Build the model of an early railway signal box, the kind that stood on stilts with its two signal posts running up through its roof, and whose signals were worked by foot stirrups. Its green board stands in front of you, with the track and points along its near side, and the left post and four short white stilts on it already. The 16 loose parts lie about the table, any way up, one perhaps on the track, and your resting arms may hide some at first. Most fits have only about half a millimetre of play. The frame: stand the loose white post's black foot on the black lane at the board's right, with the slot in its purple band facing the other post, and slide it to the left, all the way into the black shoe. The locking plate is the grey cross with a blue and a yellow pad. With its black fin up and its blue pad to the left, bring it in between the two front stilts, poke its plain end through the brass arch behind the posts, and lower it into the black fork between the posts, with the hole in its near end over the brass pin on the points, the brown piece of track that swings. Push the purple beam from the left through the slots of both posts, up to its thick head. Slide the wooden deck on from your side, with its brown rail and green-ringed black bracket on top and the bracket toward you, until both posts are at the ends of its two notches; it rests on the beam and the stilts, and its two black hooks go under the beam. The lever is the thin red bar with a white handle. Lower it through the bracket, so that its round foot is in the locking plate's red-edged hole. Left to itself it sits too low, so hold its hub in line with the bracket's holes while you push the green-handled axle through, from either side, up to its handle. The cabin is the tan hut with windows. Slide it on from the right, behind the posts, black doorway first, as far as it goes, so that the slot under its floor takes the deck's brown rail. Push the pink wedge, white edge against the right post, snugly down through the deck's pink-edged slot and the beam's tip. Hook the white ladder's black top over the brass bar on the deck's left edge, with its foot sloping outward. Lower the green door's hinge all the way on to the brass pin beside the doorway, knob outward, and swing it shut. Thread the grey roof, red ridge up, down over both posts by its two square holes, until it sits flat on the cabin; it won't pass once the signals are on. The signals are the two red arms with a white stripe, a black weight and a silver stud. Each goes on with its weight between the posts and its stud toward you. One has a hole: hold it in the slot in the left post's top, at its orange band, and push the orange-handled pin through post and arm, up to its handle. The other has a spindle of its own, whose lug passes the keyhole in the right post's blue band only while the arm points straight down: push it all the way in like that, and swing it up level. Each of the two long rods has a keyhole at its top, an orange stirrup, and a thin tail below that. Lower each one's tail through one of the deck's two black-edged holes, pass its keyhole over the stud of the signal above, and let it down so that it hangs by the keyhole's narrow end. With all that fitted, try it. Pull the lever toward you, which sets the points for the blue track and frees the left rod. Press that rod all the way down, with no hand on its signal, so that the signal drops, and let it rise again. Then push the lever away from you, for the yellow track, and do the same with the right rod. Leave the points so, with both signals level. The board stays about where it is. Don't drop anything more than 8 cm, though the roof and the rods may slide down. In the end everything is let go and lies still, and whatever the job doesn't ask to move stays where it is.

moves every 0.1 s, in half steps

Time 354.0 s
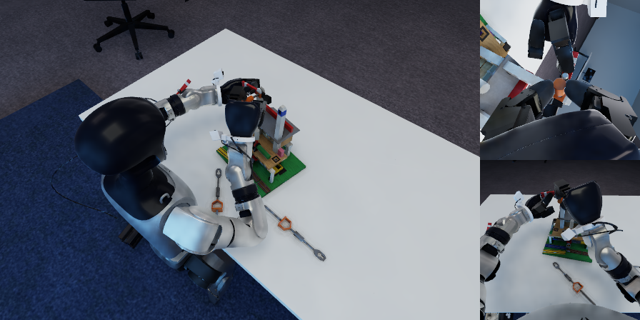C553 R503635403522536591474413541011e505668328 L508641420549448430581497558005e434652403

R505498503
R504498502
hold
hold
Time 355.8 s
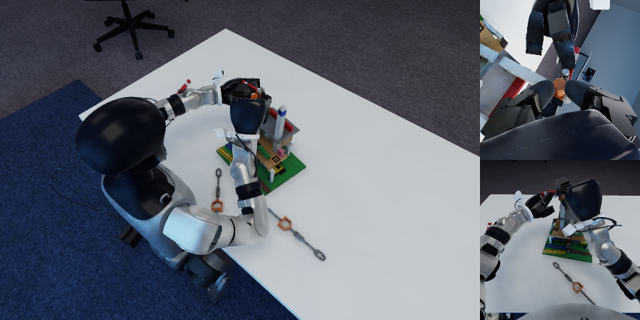C553 R506635405522536591475412541011e506667329 L508641420549448430581497558005e434652403

R508500506
R508498506
R505498503
hold
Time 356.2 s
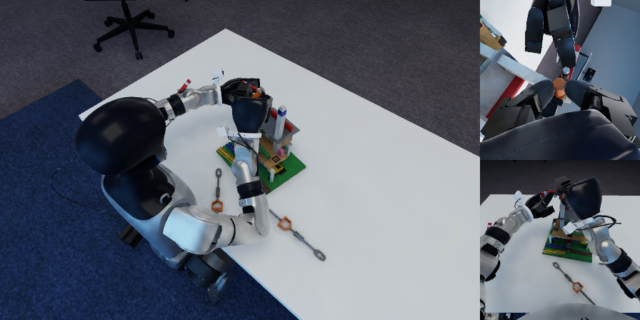C553 R507635406522536591474413541011e507667329 L508641420549448430581497558005e434652403

hold
hold
R504500502 L500500500500500500521
R505500503 L500500500500500500521
R505498503 L500500500500500500515
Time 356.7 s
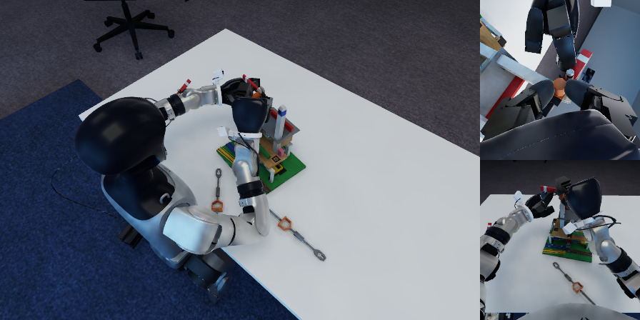C553 R507635406521536591474413541011e507667329 L508641420549448430581497559011e434652403

R504498502 L500500500500500500510
L500500500500500500508
L500500500500500500506
L500500500500500500506
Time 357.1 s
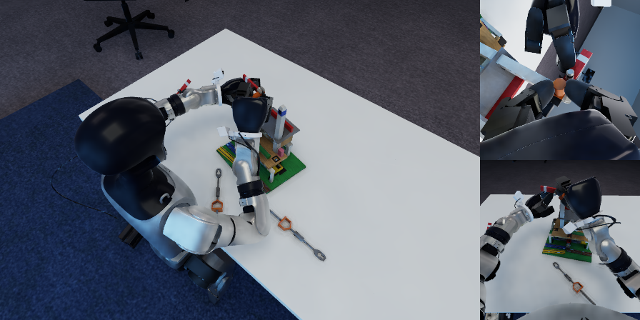C553 R507635406521536591474413541011e507666329 L508641420549448430581497559015e434652403

L501500498500500500505
L500500500500500500505
L500500500500500500505
L500500500500500500505
L500500500500500500505
R503500499500502500519 L500500500500500500505
R501500498500502500519 L500500500500500500505
R501500498500502500511
R491504500499496497509
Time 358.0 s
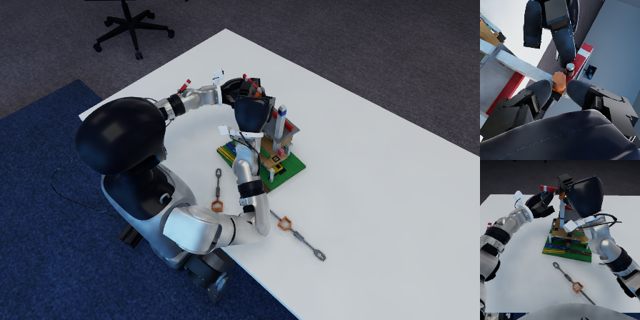C553 R508634406523536590476412541018e507666330 L508641420549448430581497559016e434652403

R490504502499496497507
R491504500499496497506
R496504500500498500505
R496502500500498500505
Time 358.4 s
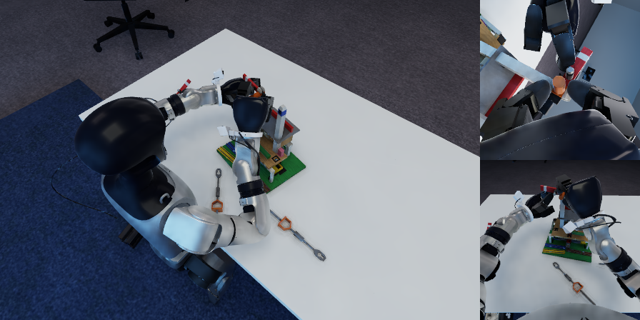C553 R507634406523536591474412541020e507666329 L508641420549448430581497559016e434652403

hold
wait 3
R498498486499500502507 L491508509500500500506
R499496471498502504507 L482516518501498503506
R504500449494506508506 L467530531502492510506
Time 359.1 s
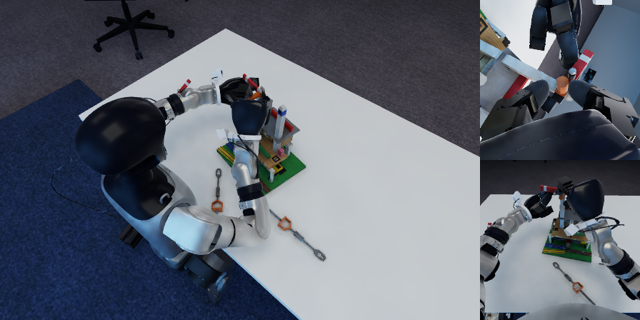C553 R507635403521538590476413542022e507667327 L506642422550448431580498559017e433651403

R512504437492510512505 L457540539504488515505
R519516432487512518505 L452542535507484523505
R526526432485514522505 L453540529507484528505
R526524446486512520505 L462532520506486525505
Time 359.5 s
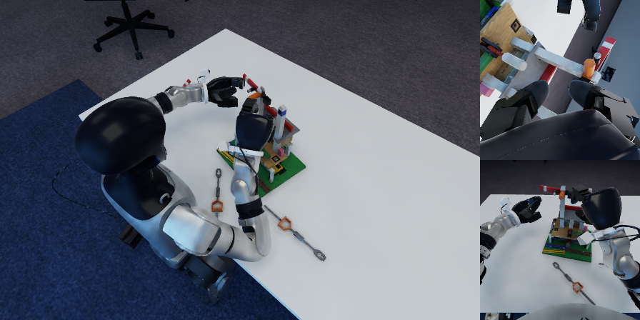C553 R510639391523548585488415551023e507670318 L497648429563457435574505567017e424651404

R527528448485512522500 L464530516506484525505
R530536446483514523500 L460530519508480526505
R527534453483514521500 L464526516507482523505
R527532453483514521500 L465524517507484523505
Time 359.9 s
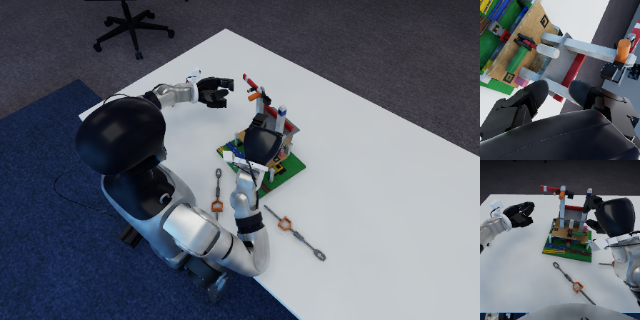C553 R514646382522559577503420560023e505672309 L490652432574470440565512575018e416650403

R529538448483514523500 L459528520506480525505
R527534453484512519500 L462526520505482522500
R527534453486512520500 L462524520505482522500
R531538448483514523500 L458526522506480525500
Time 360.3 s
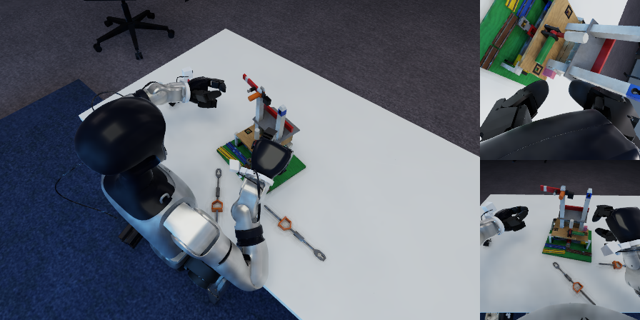C553 R519653373519570569518428567023e504672301 L483656435584484448555517582018e410647402

R530536452483514521500 L461524521505482522500
R528534451483514521500e480500464 L462524520505482522500
R529540448483514523500e476500462 L456528523506478525500
R527534453484512519500 L458526522504480524500
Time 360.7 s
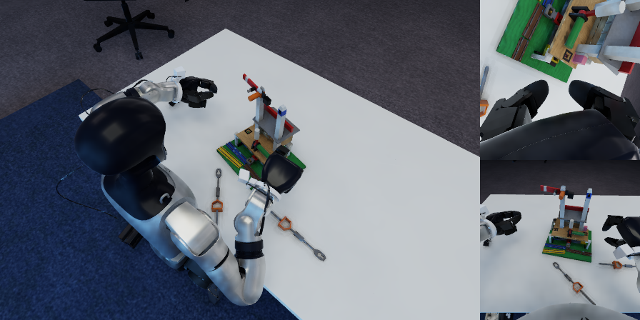C553 R523660364514579560534439572023e500671294 L475660439590498457543521588018e405644401

R528534451482512518500 L459526520504480524500
R530540446481514522500 L455528525505478527500
R528538451482512520500 L458526522507480523500
R530538452482512520500 L458526522507480523500
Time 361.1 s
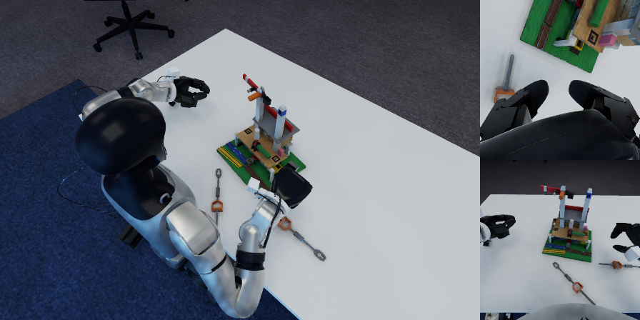C553 R527666356508585551545451575023e498669288 L469663442594512467530522593018e402642400

R533542445480514524500 L453530524505478527500
R530540450482514520500 L455528525506480525500
R531540448482514520500 L453530524505480527500
R534544443478514523500 L449536524506478529500
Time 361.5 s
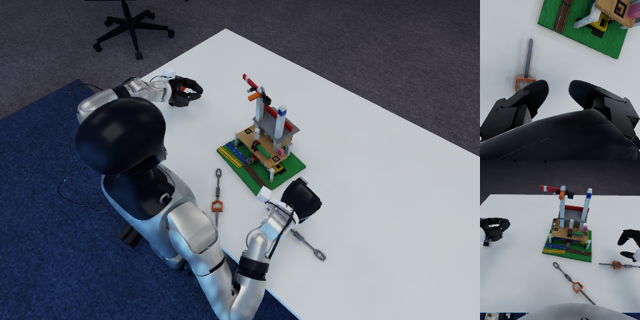C553 R532673347500591542556466575023e496667284 L462666445594526478517522596018e400640399

R529540448482514520500 L452532521505480527500
R529538448482514520500e494492488 L451532523505478527500
R532544442480514524500 L446534525508476530500
R530540446481514522500 L449532522507480528500
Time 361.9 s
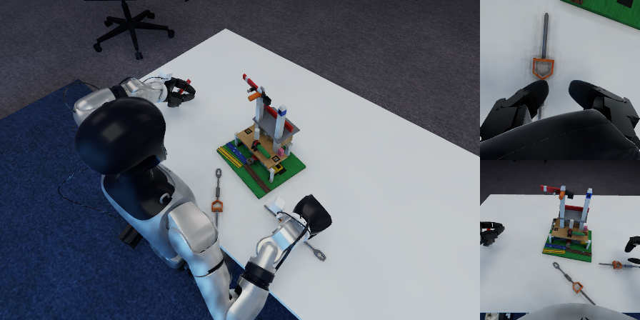C553 R536680338490594532565482573023e495666281 L455670448592539489503520598018e398638398

R529542443481514522500 L449534524506480529500
R531544439478516523500 L442536528507476532500
R529538443481514522500 L446532525508478530500
R519522465488508512500 L440530529510476531500
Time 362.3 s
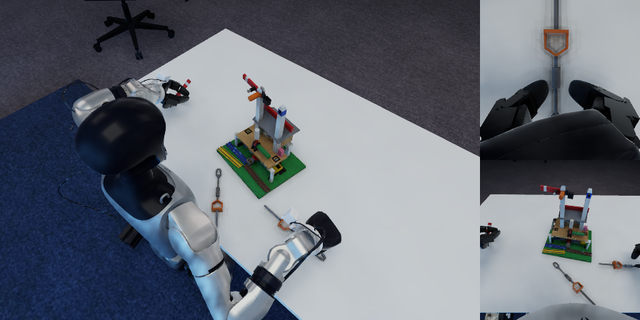C553 R541687330480595524572497570023e496664280 L449674451586551500490516598018e398638398

R509508482494504504500 L432536532510474536500
R505502489 L426540535512470541500
R504500491 L423540536511468543500
R504500491 L446528525508478530500
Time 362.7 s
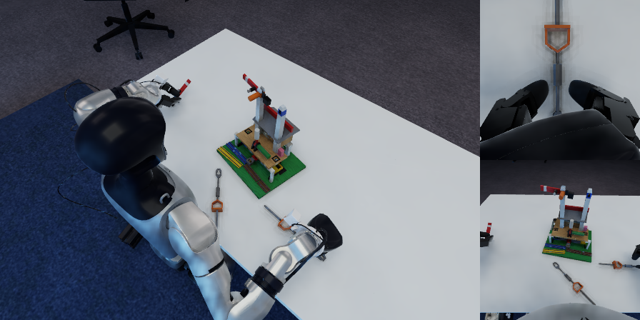C553 R541688330480595523572499569023e496663280 L439679456573566515473508596018e399639398

R504500491 L448526522507480528500e502518501
R502500492 L448526522507480528500e504520500
R503500495 L447524523509480528500
L456514519508486521500
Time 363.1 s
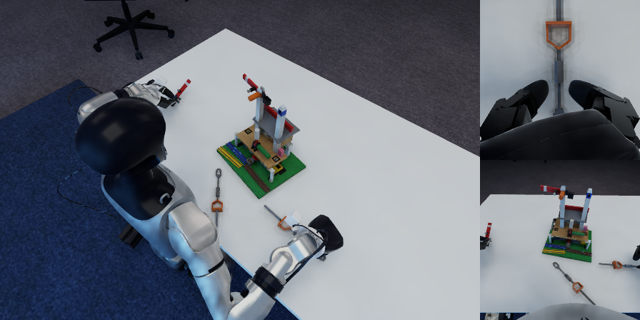C553 R541688329480595522572500569023e496663279 L434682458563574523464501593018e400642399

L462512515507488519500
L463514513505488518500
L463516513505488518500
L465514512503490517500
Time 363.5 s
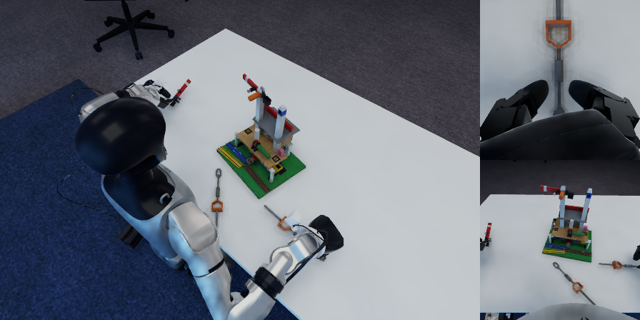C553 R541688328480595522573500569023e496663279 L430684459557577528460497591018e401643399

L467514513503490517500
L466514510503490517500
L466514510503490517500
L470512508504492515500
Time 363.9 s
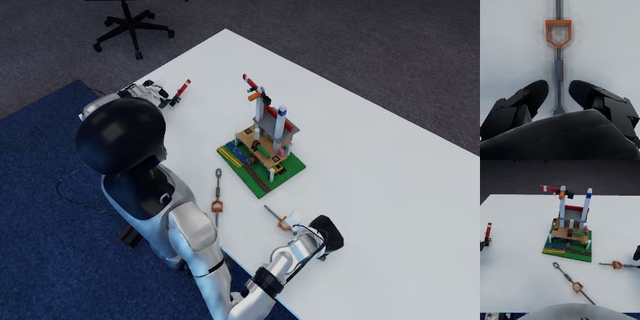C553 R541688328480596522573500569023e496663279 L428685461552579531456494590018e402643399

L473510505503494512500
L478506505502496510500
L479506503502496510500
L479506503500498509500
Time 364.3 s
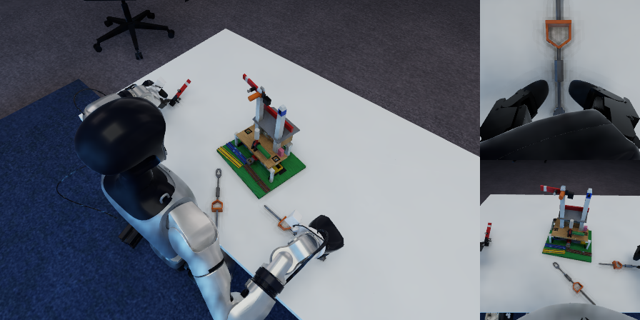C553 R541688328480596522573500569023e496663279 L427685461551580532455492589018e402644400

L481506502501498507500
L484506501501498507500
L488502501
L493500501
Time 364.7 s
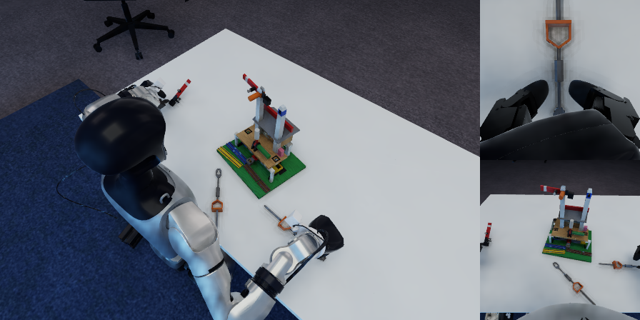C553 R541688328480596522573500569023e496663279 L426686461548581533455491589018e402644399

L496502500
hold
hold
hold
hold
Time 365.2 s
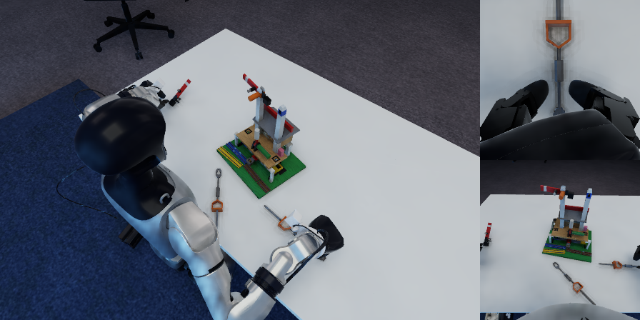C553 R541688328480596522573500569023e496663279 L425686461548582533455490589018e402644399

R496514503 L506510505500500500517
R495524506 L512520508499500497517
R494528508 L514522509499500497514
R495526506 L514516509501500498510
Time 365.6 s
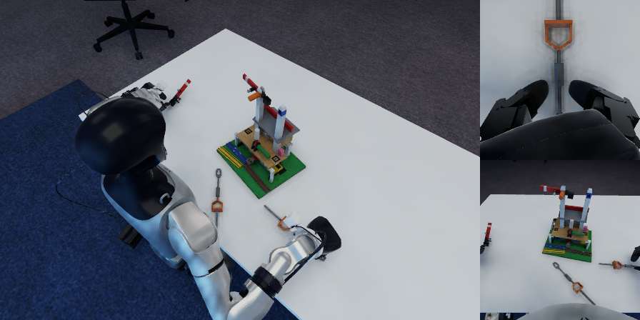C553 R541691329479595522573500569023e495664280 L426689462547582533454491588028e404646400

R495520506 L514514507501502498508
R495518506 L514512507501502498507
R495516506 L516512508501502498506
R496516505 L516510508501502498505
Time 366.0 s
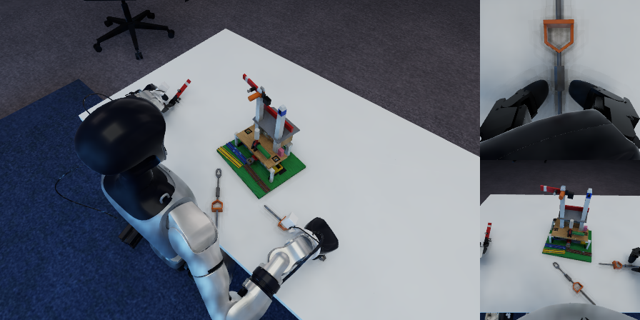C553 R540694330479595522573500569023e495665280 L427692463547582533454490588030e406648401

R496516505 L515510505501502498505
R497510505 L512506503499502497505
R498506504 L511502501499502497505
R498502504 L511500501499502497505
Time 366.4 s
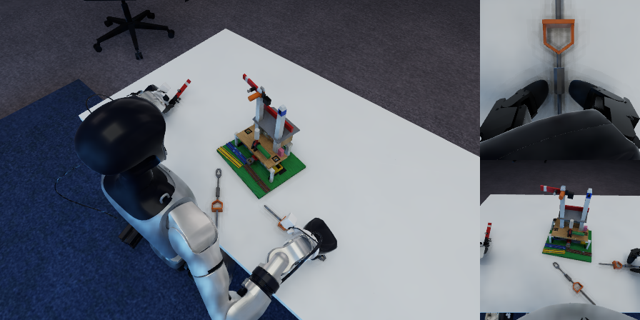C553 R540695330479595522573500569023e494666281 L428693464547582533454490588031e408649401

L511500501501502498505
L511498501501502498505
L511498501501502498505
L509498500
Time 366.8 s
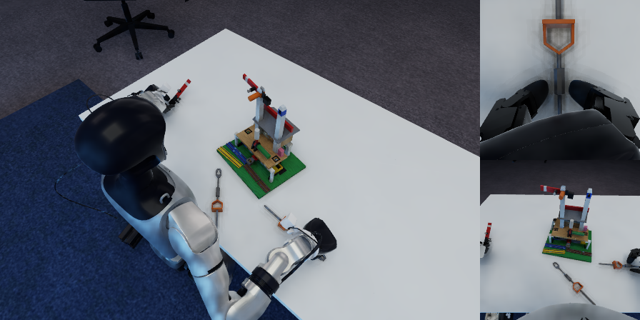C553 R540695330480595522573500569023e494666281 L428693464547582533454490588031e408649401

L504500500
hold
hold
R500500500503500499475 L503498499500500500467
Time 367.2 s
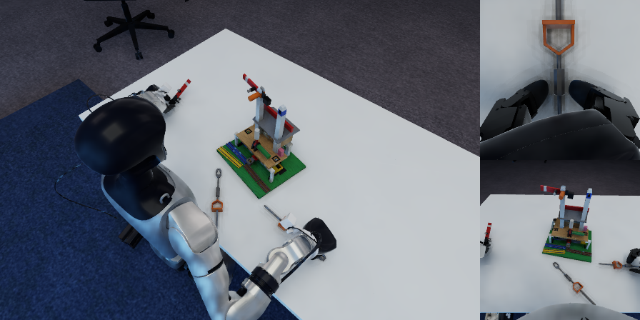C553 R540695330480595522573500569020e494666281 L429693464547581533454490588027e408649401

R500502500503500499475 L504498497500500500467
R500502500502500501485 L504498497500500500480
R501502498499502502493 L503498499498500499487
R500502496499502502493 L500500500498500499487
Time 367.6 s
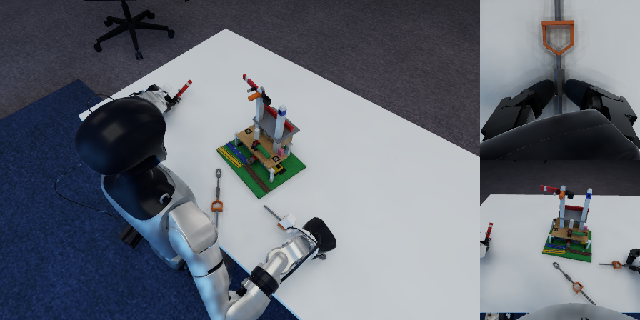C553 R540695331480595523572499569011e494666281 L429692464547582533455490589017e408649401

R499502497499502502493 L500500500499500497487
hold
hold
hold
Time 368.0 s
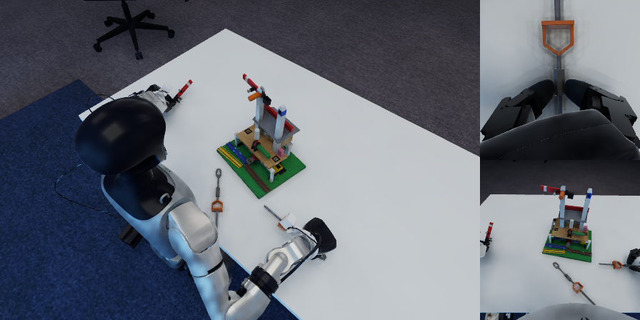C553 R540695331480595523573499569011e494666281 L430692464548581533455491589017e408649401

hold
R498482499 L498480499
R498462499 L498458499
R502444501 L501446498
R502438501 L505442498
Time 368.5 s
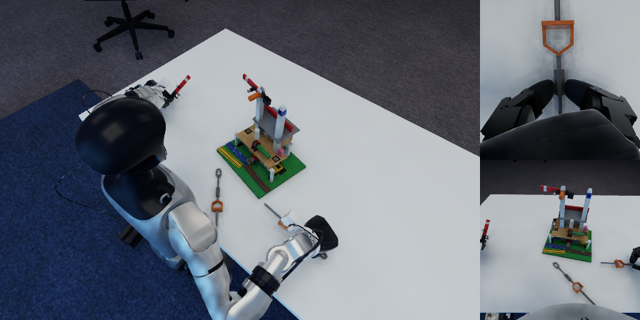C553 R539690330479595521573501568011e495664280 L429686464548582533454491589018e406646401

R503458504 L505462498
R503476504 L504482500
R503490504 L504494500
R503492504 L504492502
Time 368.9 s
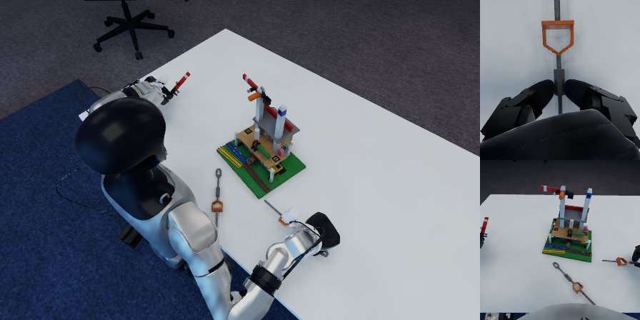C553 R539687330478595522573501568011e496663280 L429683464548582532455491589018e406644401

R503494504 L504494502
R505494503 L503494504
R504494502 L501494503
R504496502
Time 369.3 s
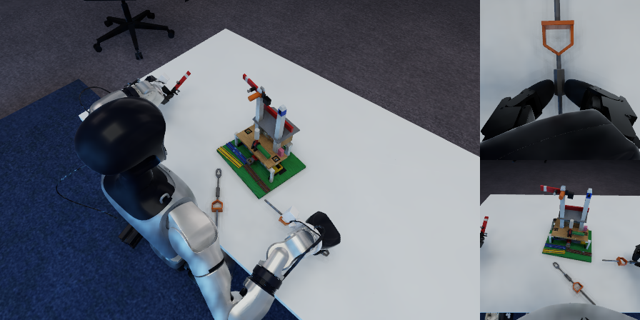C553 R539686330479595522573500568011e496663280 L429683464548581533455491589018e406643401

hold
hold
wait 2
L509482495511512505490
L520464492520524509490
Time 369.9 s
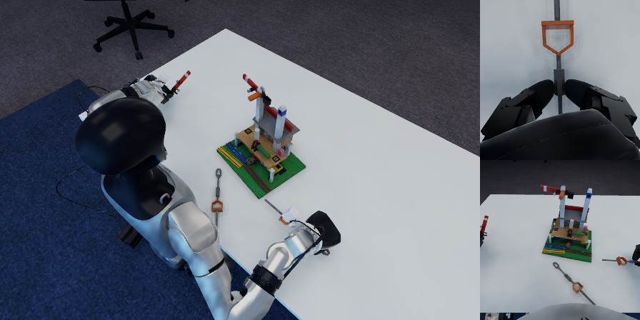C553 R540686330480595523573499568011e497663280 L430680464548581534458488590018e405643401

L529452485527534513490
L535454481527536513490
L535458477529536514490
L536458475530536512490
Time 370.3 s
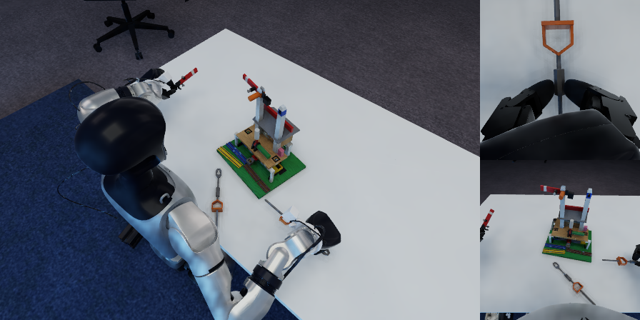C553 R540686330480595523573499568011e497663280 L436671461550579537479470593018e400638399

L538458472530536512490
L540458468528536511490
L541460464527534513490
L540462463529534514490
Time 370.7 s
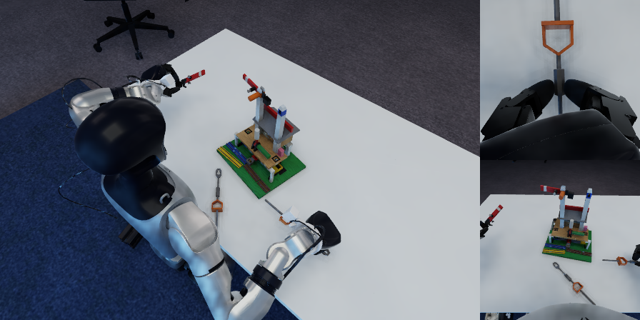C553 R540686330480595523573499568011e497663280 L443663456552576539501454589018e397634397

L540464462529534514490
L541460460532536513490
L542464458530534512490
L545462457530534512490
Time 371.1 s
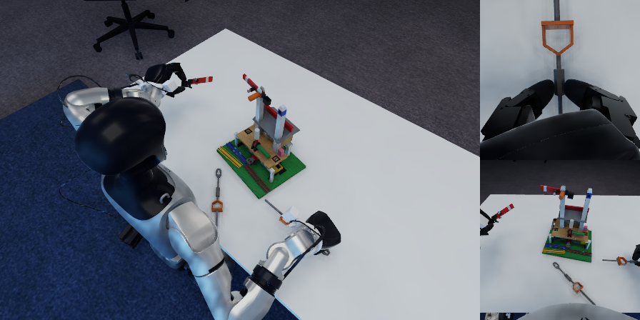C553 R540686330480595523573499568011e497663280 L450655449555573541523440577018e396631396

L546464455531532515490
L544464454531532515490
L542468454531532515490
L542468454531532515490
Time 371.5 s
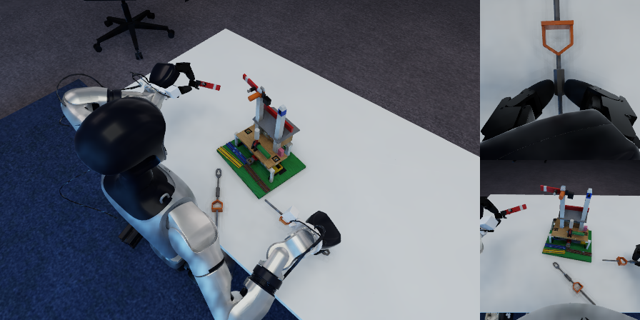C553 R540686330480595523573500568010e497663280 L459648441558569543541430558018e396629396

L544470450533530515490
L544470450533530515490
L544474450533528515490
L544476450533528515490
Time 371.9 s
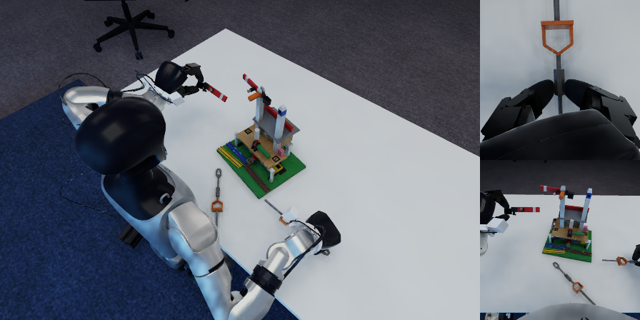C553 R540686330480595523573500568010e497663280 L467641432560565546556425534018e397629396

L544478450533526515490
L544476450534526516490
L545478448534526516490
L545480448534526516490
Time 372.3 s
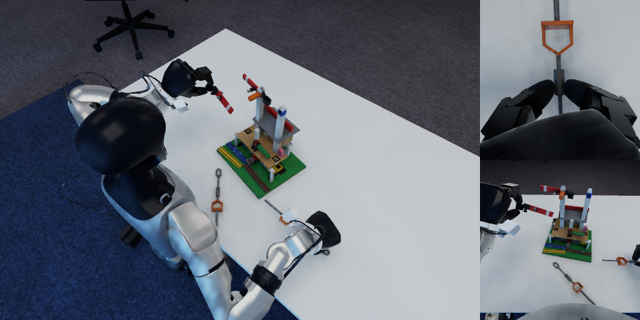C553 R540686330480595523573500568010e497663280 L476635422563561549566426507018e400629399

L544484450534524516490
L544484450534522516490
L544486450535522515490
L543486452537522515490
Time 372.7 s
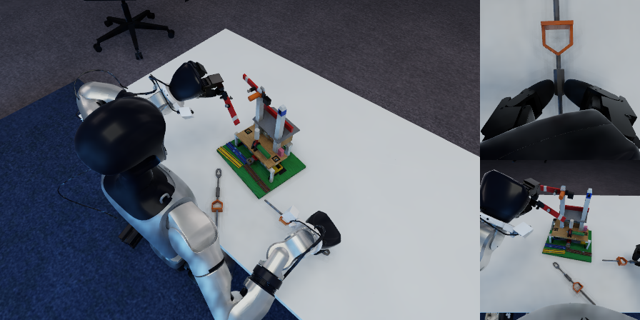C553 R540686330480595523573500568010e497663280 L484631412565555552572433481018e405629401

L545490453537520515490
L544490454538520514490e536510517
L543492456538518514490e537510515
L542486458540518513490
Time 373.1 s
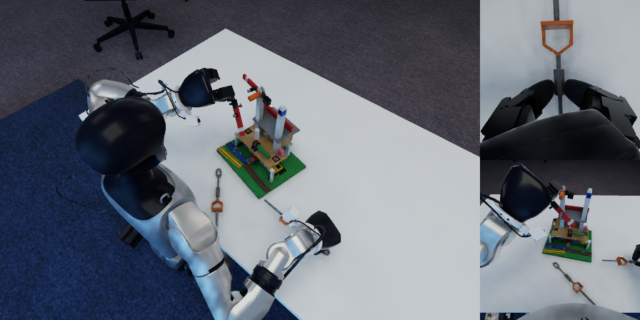C553 R540686330480595523573500568010e497663280 L492628403568548556573446457018e411629404

L542482458542516509490
L541492460540516510490
L540496462540514510490
L540496463541514511490
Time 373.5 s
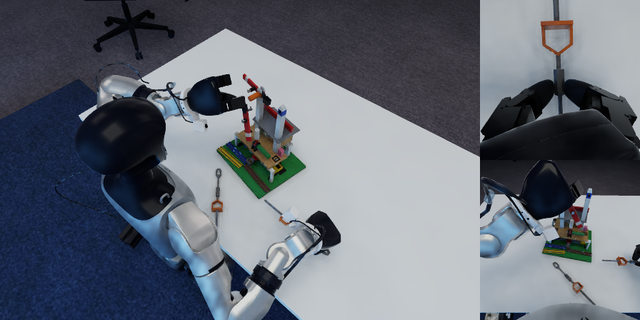C553 R540686330480595523573500568010e497663280 L499625395572536559569463438018e418627405

L538498467541512511490
L537500469542512509490
L536500471541512506490
L534502474539510506490
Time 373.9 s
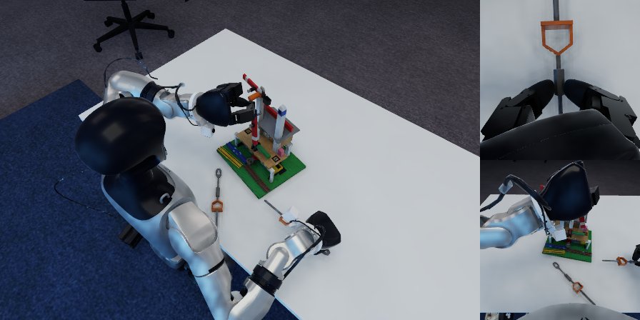C553 R540686330480595523573500568010e497663280 L505625388576523561564484425018e424624406

L525502485527506504490
L521504488523504502490
L519502487524506500490
L520502485524506500490
